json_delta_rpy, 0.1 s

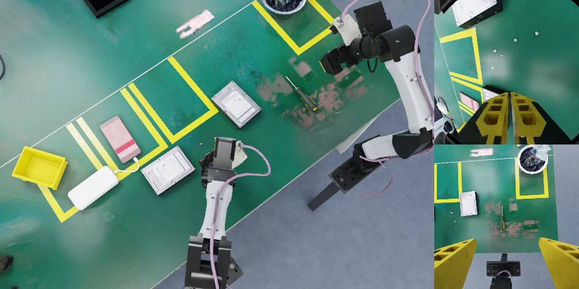R 270 -353 300, 46 2 -89, -1 -100 -3, 94. L 277 86 82, 43 -14 -89, -90 -4 -43, 4. Camera -20 297 1413, 24 -18 -95, -60 -80 0

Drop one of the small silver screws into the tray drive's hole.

{"left": {"position": {"x": -1.0, "y": 3.9, "z": 1.4}, "rotation": {"roll": -2.5, "pitch": -1.4, "yaw": 2.8}, "grip": 0.00}}
